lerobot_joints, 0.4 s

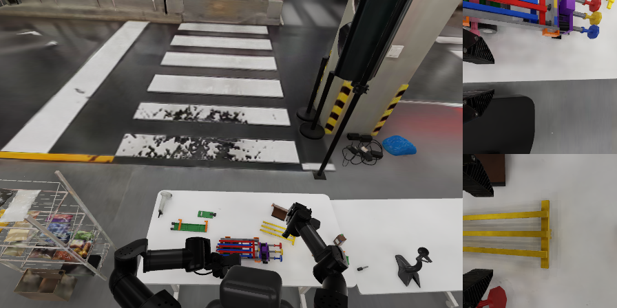R joints -49 -28 49 -57 -159 -38 -71, 547 -304 78, 6 13 -99, -91 41 0, 92. L joints -66 49 -98 -126 44 48 -14, 280 17 124, -2 -51 -86, -100 4 0, 34. Camera -95 78 1398, 69 -4 -72, -2 -100 3
{"right_j1.pos": -49.4, "right_j2.pos": -28.3, "right_j3.pos": 48.8, "right_j4.pos": -57.3, "right_j5.pos": -158.8, "right_j6.pos": -38.1, "right_j7.pos": -70.8, "right_grip.pos": 90, "left_j1.pos": -65.9, "left_j2.pos": 49.0, "left_j3.pos": -97.7, "left_j4.pos": -126.4, "left_j5.pos": 44.5, "left_j6.pos": 47.7, "left_j7.pos": -14.0, "left_grip.pos": 34}

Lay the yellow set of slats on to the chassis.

{"right_j1.pos": -49.5, "right_j2.pos": -25.8, "right_j3.pos": 49.0, "right_j4.pos": -52.4, "right_j5.pos": -158.5, "right_j6.pos": -36.0, "right_j7.pos": -68.6, "right_grip.pos": 89, "left_j1.pos": -65.9, "left_j2.pos": 49.0, "left_j3.pos": -97.7, "left_j4.pos": -126.4, "left_j5.pos": 44.5, "left_j6.pos": 47.7, "left_j7.pos": -14.0, "left_grip.pos": 33}
